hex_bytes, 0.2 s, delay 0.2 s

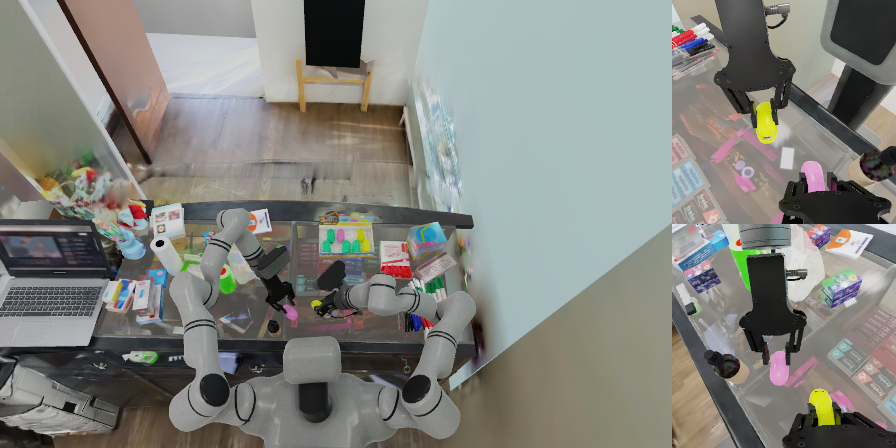R -19 1085 453, -45 86 24, 61 11 78, 22. L -121 1109 460, 42 82 -39, -68 0 -73, 30. Camera 1156, 2 82 57, 100 -3 0

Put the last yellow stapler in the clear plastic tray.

88494A82078D80D8CBD15800800800800800800856
